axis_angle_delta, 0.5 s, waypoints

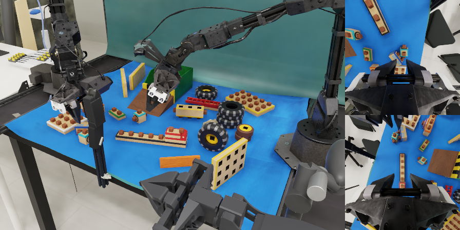R -142 -24 138, -16 49 -85, 95 32 0, 47. L -235 164 81, 4 -3 -100, -100 6 -4, 29. Camera -777 -448 546, 75 42 -51, 49 -87 0

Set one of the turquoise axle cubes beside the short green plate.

right position: 0.2 -0.7 -0.6; rotation: -0.90 -0.44 -0.01 1.5; gripper: 4.8
left position: -0.7 -0.6 0.6; rotation: 0.82 0.57 0.02 2.8; gripper: 3.0
